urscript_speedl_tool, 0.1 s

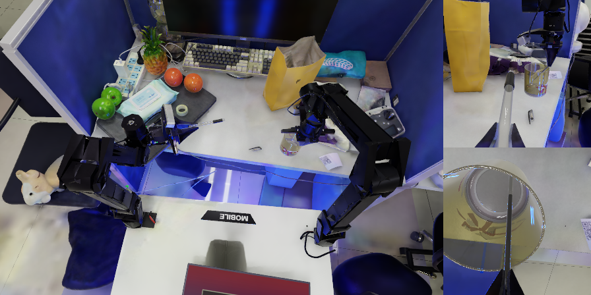R 286 788 440, 0 100 -2, 100 0 -1, 2. L -80 716 461, 97 0 25, 25 -1 -97, 8. Camera 894, 1 88 47, 100 -1 0

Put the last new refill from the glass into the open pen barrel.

speedl(in_tool([-0.007, 0.000, -0.021, 0.00, 0.03, -0.01]), a=5) # right
rq_move(255) # right
speedl(in_tool([0.000, 0.000, 0.000, 0.00, 0.00, 0.00]), a=5) # left
rq_move(255) # left
